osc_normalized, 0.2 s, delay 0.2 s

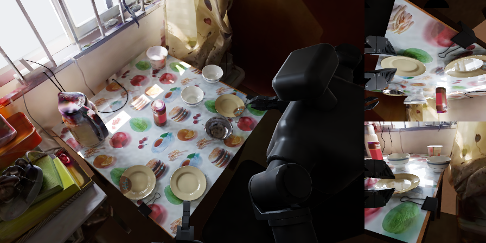R 214 -269 70, 86 17 -47, -46 -9 -88, 20. L 209 307 54, 44 -74 -51, 26 -44 86, 27. Camera 70 529 996, 32 -46 -82, -82 -57 0

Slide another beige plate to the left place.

[0.003, -0.011, 0.019, 0.000, 0.000, 0.000, 0.62, 0.001, -0.003, -0.001, 0.000, 0.000, 0.000, 0.51]
